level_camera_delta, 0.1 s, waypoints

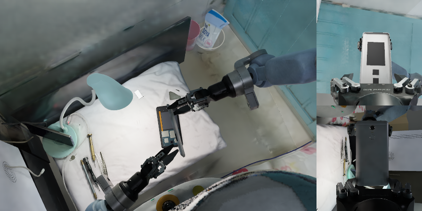R 40 1027 305, -92 20 -35, -19 -98 -5, 75. L 50 1037 197, 74 -17 65, -20 -98 -3, 94. Camera 1305, 0 95 30, 100 0 0

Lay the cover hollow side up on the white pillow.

R501500501500500500480 L505494510501500502499
